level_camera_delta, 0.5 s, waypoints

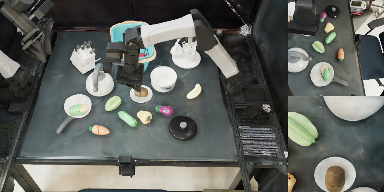R -16 955 807, -9 100 2, 10 -2 99, 57. L -338 726 744, 64 73 -25, -9 -25 -96, 52. Camera 1036, 0 79 62, 100 0 0

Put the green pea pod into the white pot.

R476458415501535513509 L500500500500500500501
